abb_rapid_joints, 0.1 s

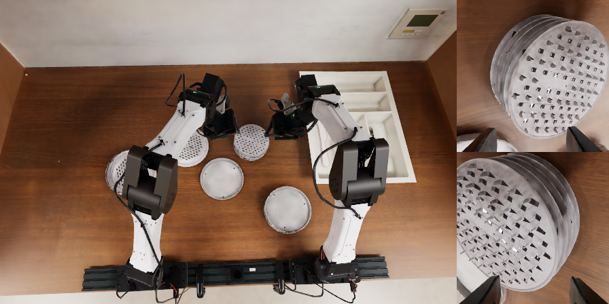R joints 5 126 99 -63 -30 5, 413 -128 84, -5 51 -86, -1 -86 -51, 41. L joints -22 126 104 -54 26 -26, 419 6 99, 1 -50 -87, 3 -87 50, 41. Camera 35 45 931, 36 -3 -93, -3 -100 2
T_ROB_R: MoveAbsJ [5.0,125.5,98.8,-63.0,-30.3,4.5], vmax, fine, tool0;
T_ROB_R: g_MoveTo 40.9;
T_ROB_L: MoveAbsJ [-22.3,126.0,103.8,-54.1,26.2,-26.2], vmax, fine, tool0;
T_ROB_L: g_MoveTo 41.3;

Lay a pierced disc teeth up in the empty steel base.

T_ROB_R: MoveAbsJ [4.6,124.3,98.2,-62.6,-30.8,4.0], vmax, fine, tool0;
T_ROB_R: g_MoveTo 41.1;
T_ROB_L: MoveAbsJ [-23.0,126.9,103.7,-53.4,27.3,-26.6], vmax, fine, tool0;
